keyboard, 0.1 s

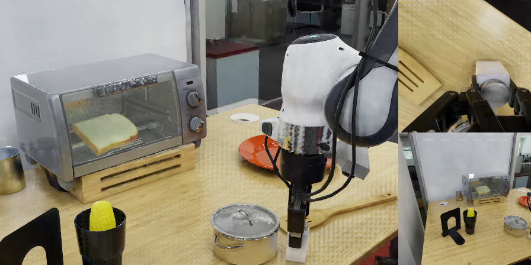R 170 477 786, 0 100 1, -27 1 -96, 35. Camera 519, 0 34 94, 100 0 0

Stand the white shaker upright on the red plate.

> d5 r17 w12 x35
